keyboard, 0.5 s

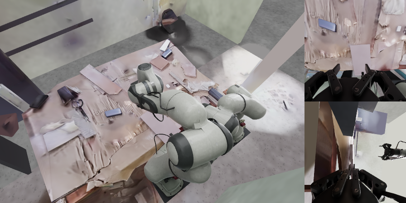R 141 1135 451, -67 -12 74, 0 -99 -16, 9. L -40 894 575, 1 100 0, 82 -1 57, 88. Camera 1154, 0 83 56, 100 0 0

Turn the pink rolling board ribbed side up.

R> d41 r30 w28 i10 e4 l17 x9 L> x1
